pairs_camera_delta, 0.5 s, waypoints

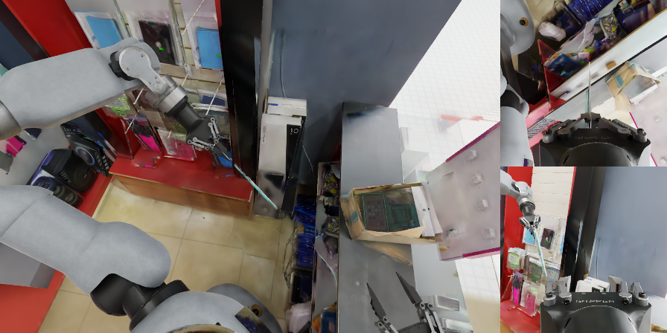R 271 234 502, -30 -79 54, 94 -35 1, 61. L -56 -20 650, 65 68 36, 70 -71 8, 2. Camera 858, 0 -51 -86

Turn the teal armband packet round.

R: position x=-153 y=-96 z=+84 rotation rx=+4.7 ry=-8.0 rz=-24.7 grip=-1 | L: position x=+0 y=+0 z=+0 rotation rx=+0.1 ry=+0.0 rz=+0.0 grip=-2
